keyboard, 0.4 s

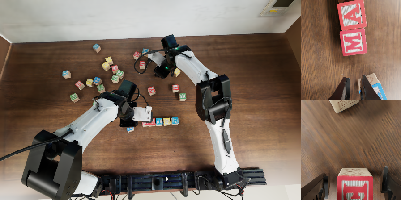R 43 775 462, -36 91 20, 52 1 86, 61. L -68 733 185, 27 96 0, 0 0 -100, 15. Camera 794, 0 93 36, 100 0 0

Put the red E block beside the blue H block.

R> r2 w1 x43 L> x1
